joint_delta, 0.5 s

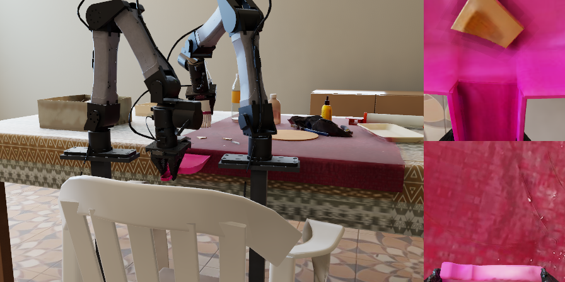R joints 42 104 78 -47 18 33, 331 -5 89, 41 -5 -91, 8 -99 10, 49. L joints -103 95 37 -33 -9 -95, -26 14 -45, 15 -1 -99, -15 -99 -2, 26. Camera -1063 -323 261, 96 20 -19, 21 -98 0

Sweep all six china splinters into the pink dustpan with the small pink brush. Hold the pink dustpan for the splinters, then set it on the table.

R489542464603520559458 L510493503489470509474
